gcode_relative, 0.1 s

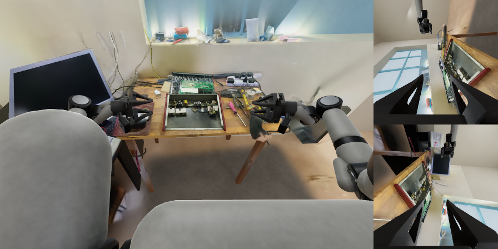R 523 -207 184, 26 95 -17, -1 18 98, 48. L 524 205 189, 25 -95 -16, 1 17 -99, 59. Base. Camera 65 62 560, 70 0 -72, 0 -100 0

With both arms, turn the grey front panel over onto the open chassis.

T1 G91 G1 X0.0 Y0.0 Z0.0 A0.0 B0.0 C0.0 S49.7
T2 G91 G1 X0.0 Y0.0 Z0.0 A0.0 B0.0 C0.0 S59.9
M100 (base) 5.0 0.6 0.0
